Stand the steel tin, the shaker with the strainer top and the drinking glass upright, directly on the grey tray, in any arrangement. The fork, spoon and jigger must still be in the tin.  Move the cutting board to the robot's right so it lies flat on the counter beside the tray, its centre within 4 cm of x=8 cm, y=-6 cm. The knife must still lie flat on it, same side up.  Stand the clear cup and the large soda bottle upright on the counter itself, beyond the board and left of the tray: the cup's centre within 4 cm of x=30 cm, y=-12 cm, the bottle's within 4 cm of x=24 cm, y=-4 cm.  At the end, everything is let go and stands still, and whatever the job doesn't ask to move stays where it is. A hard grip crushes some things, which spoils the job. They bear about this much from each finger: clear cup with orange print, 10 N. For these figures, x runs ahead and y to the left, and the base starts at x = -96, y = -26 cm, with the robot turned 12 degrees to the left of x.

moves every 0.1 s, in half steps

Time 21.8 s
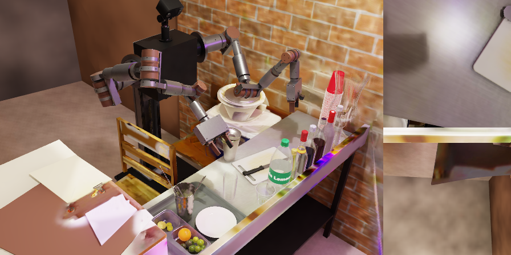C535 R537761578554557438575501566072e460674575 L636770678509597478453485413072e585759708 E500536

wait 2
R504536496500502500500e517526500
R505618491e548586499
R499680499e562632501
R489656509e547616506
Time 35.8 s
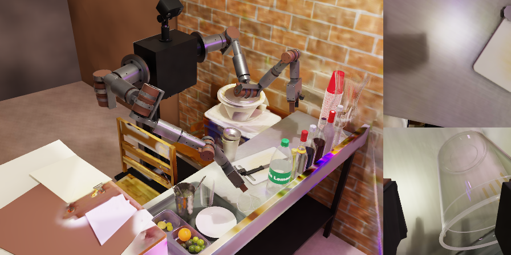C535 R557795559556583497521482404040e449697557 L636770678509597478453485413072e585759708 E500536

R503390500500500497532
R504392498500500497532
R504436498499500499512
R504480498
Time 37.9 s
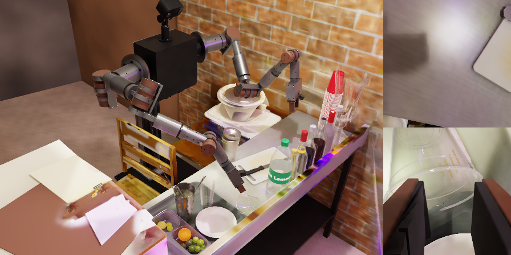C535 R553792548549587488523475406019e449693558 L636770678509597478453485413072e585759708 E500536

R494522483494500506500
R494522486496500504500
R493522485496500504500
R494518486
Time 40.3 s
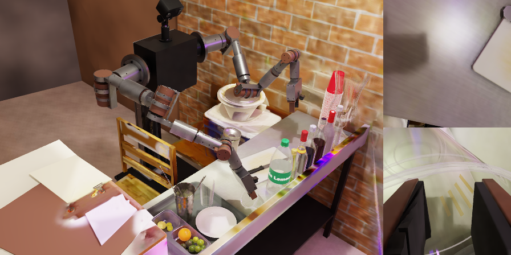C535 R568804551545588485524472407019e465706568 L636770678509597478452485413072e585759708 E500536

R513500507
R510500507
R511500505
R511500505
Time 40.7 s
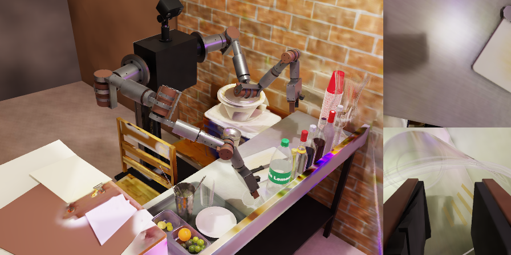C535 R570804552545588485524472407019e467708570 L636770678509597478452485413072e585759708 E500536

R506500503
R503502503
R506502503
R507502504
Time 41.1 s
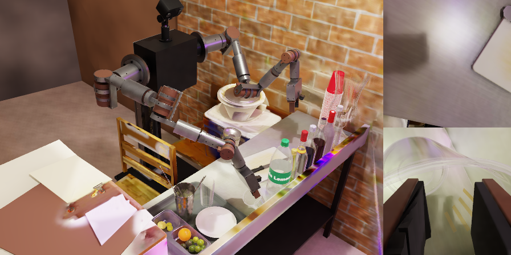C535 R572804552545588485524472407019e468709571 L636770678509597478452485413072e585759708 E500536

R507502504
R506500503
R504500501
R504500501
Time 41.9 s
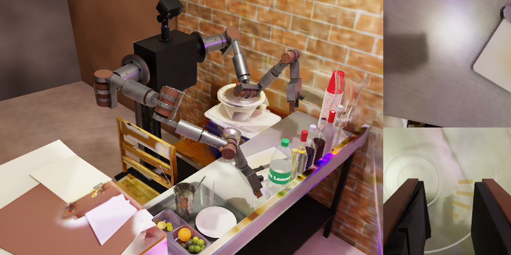C535 R574804553545588484524471407019e470710573 L636770678509597478452485413072e585759708 E500536

R503500503
R504500501
R504500501
R504502501
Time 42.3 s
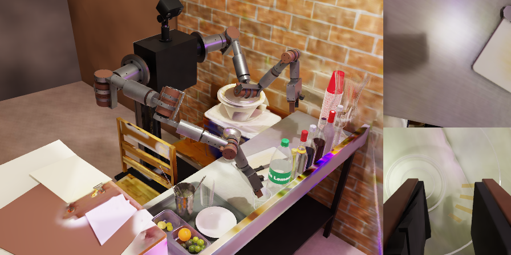C535 R575805554545588485524471407019e470711574 L636770678509597478452485413072e585759708 E500536

R504502501
hold
hold
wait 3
R500474506500514497500
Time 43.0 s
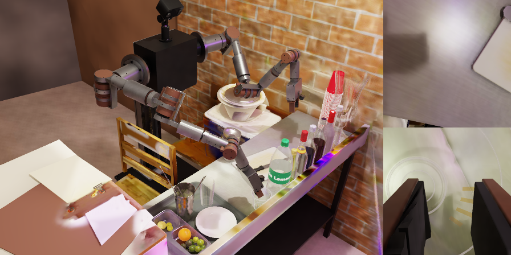C535 R575804554545588484521472406019e471710575 L636770677509597478452485413072e585759708 E500536

R499450513501528490500
R507452518500530489515
R512464520500530489515
R516478521501524490500
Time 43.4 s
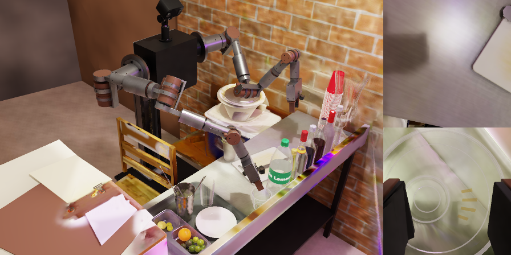C535 R576796558547584474496473404034e473700578 L636770677509597478452485413072e585759708 E500536

R519488521501520493500
R519494521500520492500
R512496514498510496500
R512502511500514497500
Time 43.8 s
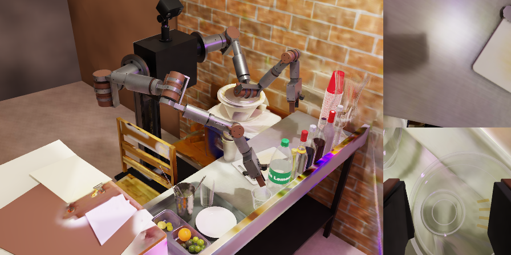C535 R580795562548582468483474405034e477699584 L636770677509597478452485413072e585759708 E500536

R517508514503524491500
R516508515500518492500
R512516511500516494500
R510522507501520493500
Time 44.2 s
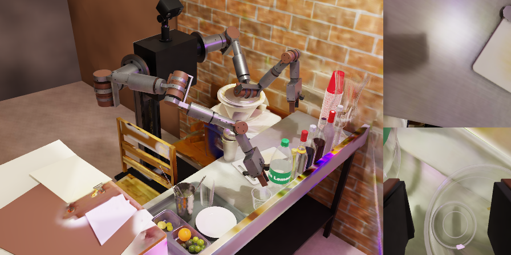C535 R583797564547579462466476409034e481701590 L636770677509597478452485413072e585759708 E500536

R509526505501522490500
R504526501501512496500
R501528496
R500528492
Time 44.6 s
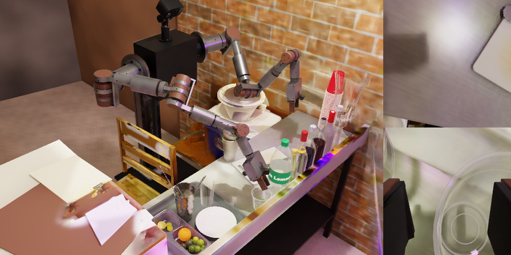C535 R583803563546578458459477412034e483707593 L636770677509597478452485413072e585759708 E500536

R500528494
R500516497e496522493
R498516496e494522492
R500522494
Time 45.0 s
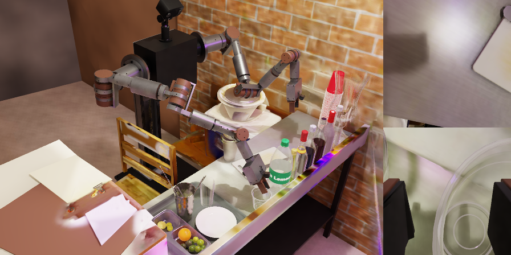C535 R584808562546578458459477412034e483712592 L636770678509597478452485413072e585759708 E500536

R498526493
R498528493
R500516497
R490504493
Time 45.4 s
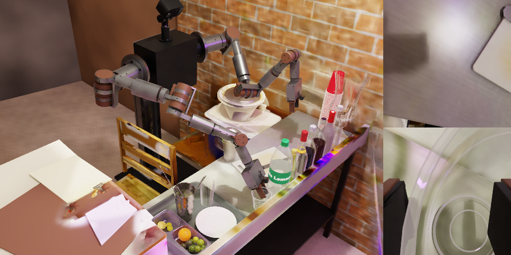C535 R583813561545579458459477412034e482716592 L636770678509597478452485413072e585759708 E500536

R481500488
R481498485
R484498488
R486498489
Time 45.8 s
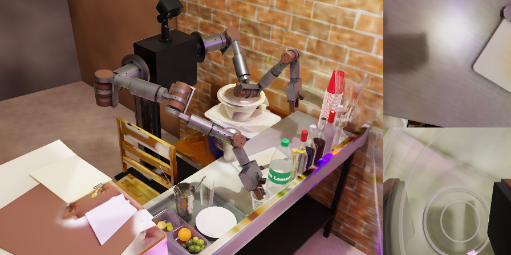C535 R579812558546579459459477412034e481713589 L636770678509597478453485413072e585759708 E500536

R487498490
R487498490e488496480
R489498492e487498479
R491498495
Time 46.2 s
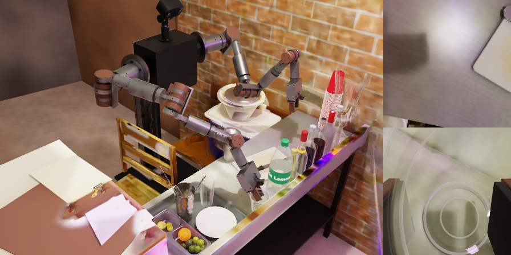C535 R577812557546578459459477412034e479712585 L636770678509597478453485413072e585759708 E500536

R490498493
R493498493
R494498494
R493498496
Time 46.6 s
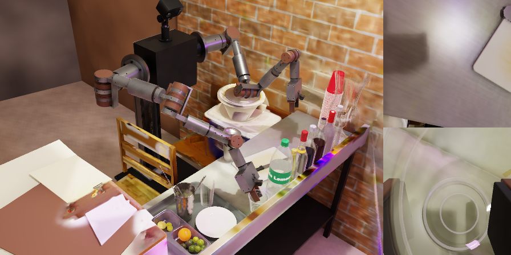C535 R575812556546579458459477412034e478711584 L636770678509597478453485413072e585759708 E500536

R494498494
R496500496
R494500497
R494498497
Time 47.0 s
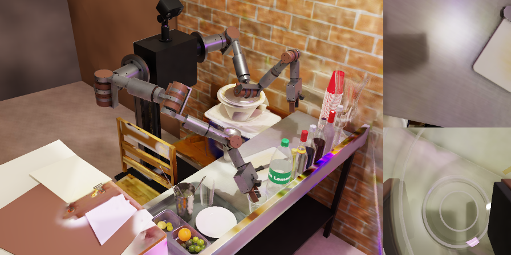C535 R573812555545579458459477412034e477710583 L636770678509597478453485413072e585759708 E500536

R496498496
R497498497
R497500497
R497500497
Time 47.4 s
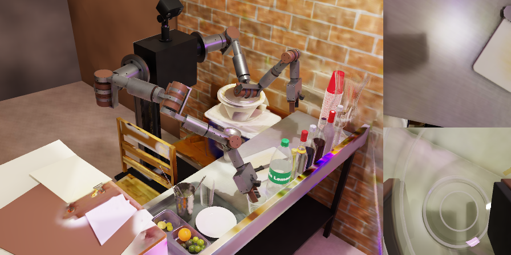C535 R573812554546579458459477412034e477709582 L636770678509597478453485413072e585759708 E500536

R496498496
R496498496
R497498497
R497500497
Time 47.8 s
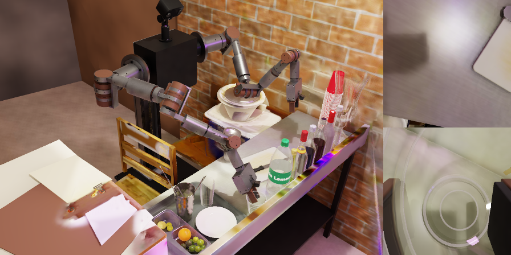C535 R572812554546579458459477412034e476709581 L636770678509597478453485413072e585759708 E500536

R497500497e493504490
R496498496
hold
hold
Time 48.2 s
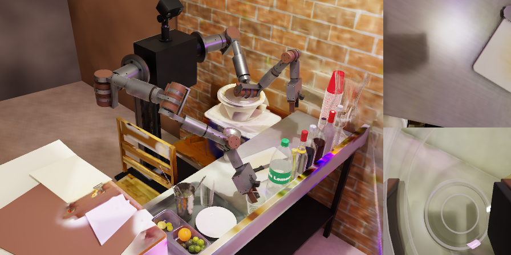C535 R572812553546578459459478412034e475709580 L636770678509597478453485413072e585759708 E500536

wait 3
R517488508
R533476515
R513466521
R488460524
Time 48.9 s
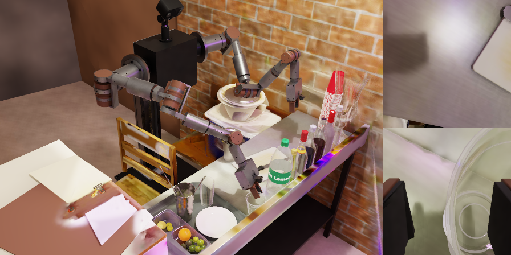C535 R574807557546579459459478412034e476706582 L636770678509597478452485413072e585759708 E500536

R488440516
R490424507
R462422508499500499538
R435428510499500499538
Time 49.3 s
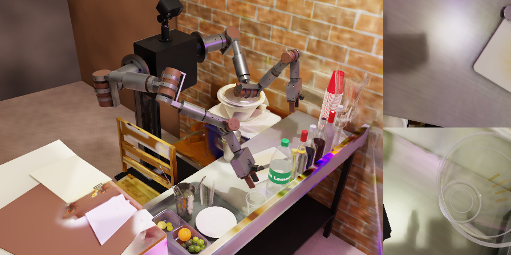C535 R567793561546579459459478412063e472691579 L636770678509597478453485413072e585759708 E500536

R427428507499500499517
R427428507
R460456501
R494484497
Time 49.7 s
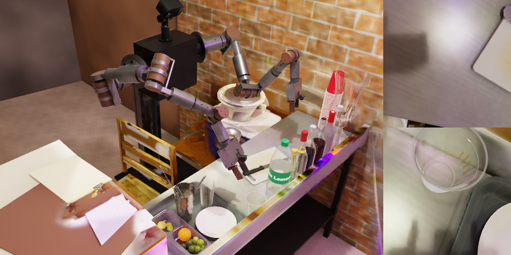C535 R556782561547578458458478412072e464676576 L636770677509597478452485413072e585759708 E500536

hold
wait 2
R500504503500498500500e500502500
R503512508501494501500e501506499
R507524518504488501500e503512497
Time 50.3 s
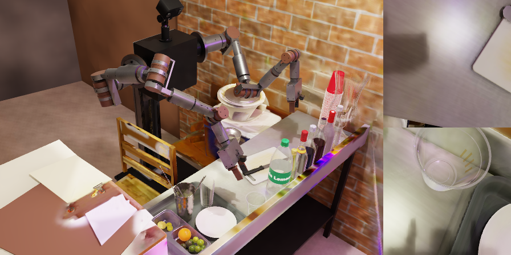C535 R556784562547579460461478410072e464677576 L636770677509597478452485413072e585759708 E500536

R509536528506482500500e504516496
R509548537508478500500e506522494
R511556544511476500500e507528493
R511560552511472497500e508534491
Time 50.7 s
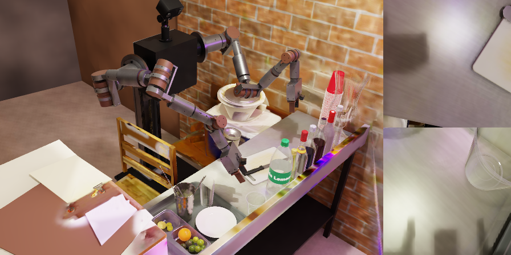C535 R559794571554580475478485404072e465682575 L636770677509597478452485413072e585759708 E500536

R507562562513468495500e507538490
R502566568513466495500e507542490
R500564572513464493500e508544491
R495560578514464491500e507546493
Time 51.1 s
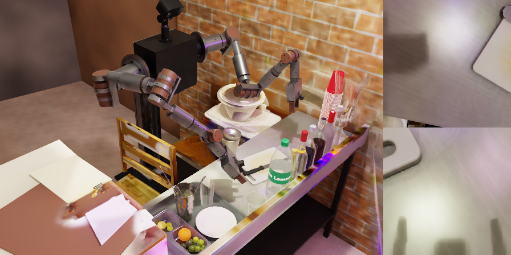C535 R560807587562578500506495400072e467691573 L636770677509597478452485413072e585759708 E500536

R489554581515464487500e505548491
R485548582515464484500e504550493
R481540584515466484500e503552491
R476534580515470481500e498556490
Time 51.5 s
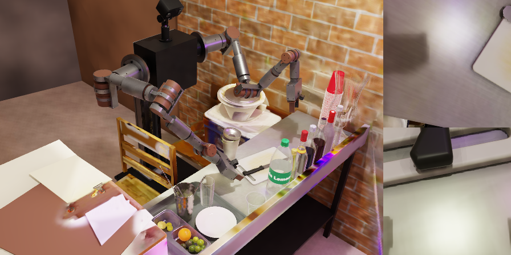C535 R557817606568568526533504406072e468702572 L636770677509597478452485413072e585759708 E500536

R471524577514470477500e500552494
R466516570516474477500e498550496
R465510563514476477500e498548496
R463506556512480476500e499546499
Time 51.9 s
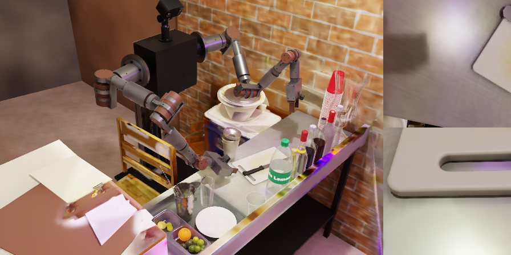C535 R551819622572550547552505415072e468712570 L636770677509597478452485413072e585759708 E500536

R463500550514482477500e497544500
R464496543511486480500e496540499
R467492535509490479500e496536499
R468490530509490481500e496532502
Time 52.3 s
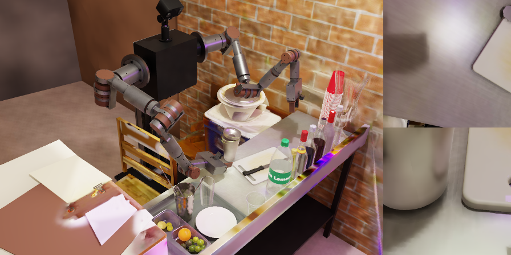C535 R544817630574533559561503421072e467721570 L636770677509597478452485413072e585759708 E500536

R472492523507492484500e496526502
R479494516505496486500e497522500
R485494510505498491500e497516500
R490498504e497506500
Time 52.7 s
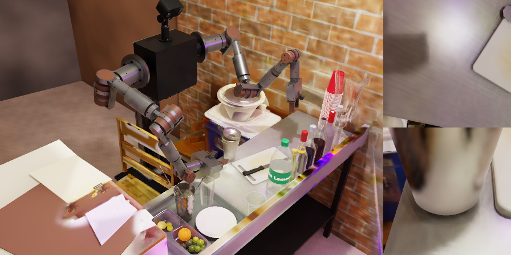C535 R540815634574524562564500423072e466725570 L636770677509597478452485413072e585759708 E500536

R496498502e500502500
hold
hold
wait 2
R509502508500498497500
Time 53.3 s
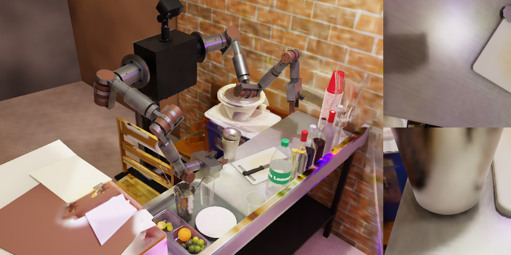C535 R540815634574524562564500423072e466725571 L636770677509597478452485413072e585759708 E500536

R517504517
R520506519
R512504514
R510502512
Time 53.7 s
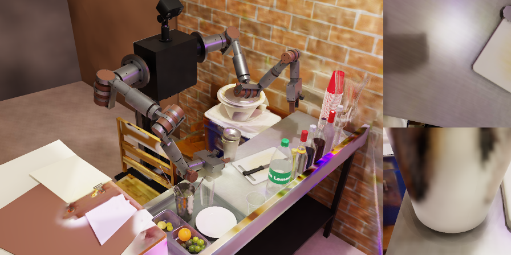C535 R543816637574523563565499424072e468727573 L636770677509597478452485413072e585759708 E500536

R519504515
R522504518
R520506519
R519506518
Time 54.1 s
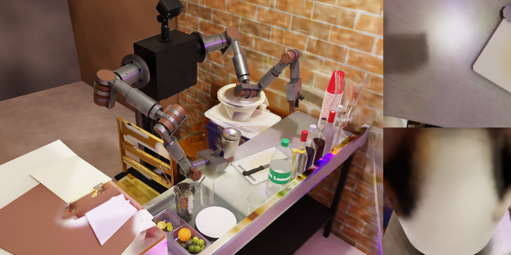C535 R547817641574523563565499424072e470729576 L636770677509597478452485413072e585759708 E500536

R520506519
R522506518
R516504515
R507500507500500500460
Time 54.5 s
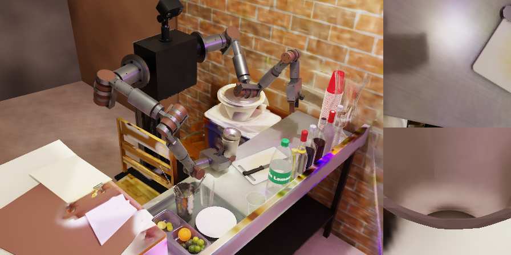C535 R551818644574523563565499424069e472731579 L636770677509597478452485413072e585759708 E500536

R501500501500500500460
R500500500500500500460
R500498500500500500460
R500500500500500500460
